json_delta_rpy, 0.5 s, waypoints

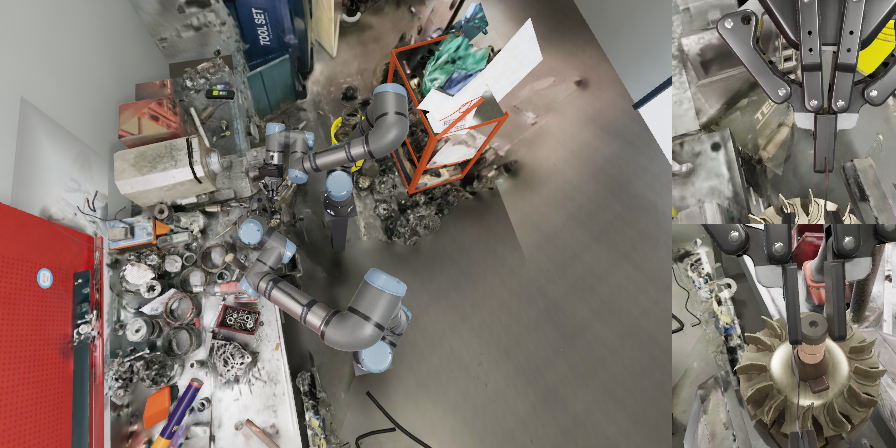R 293 -335 1060, 25 74 -62, 95 -30 2, 3. L 316 -282 1097, -8 -56 -83, -97 24 -7, 18. Camera 125 226 2312, -6 -31 -95, -98 19 0

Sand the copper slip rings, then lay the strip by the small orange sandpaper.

{"right": {"position": {"x": 7.2, "y": 26.9, "z": 6.3}, "rotation": {"roll": 0.0, "pitch": -0.3, "yaw": -0.2}, "grip": 0.00}, "left": {"position": {"x": -0.1, "y": 0.0, "z": 0.0}, "rotation": {"roll": 0.0, "pitch": -0.1, "yaw": 0.0}, "grip": 0.00}}
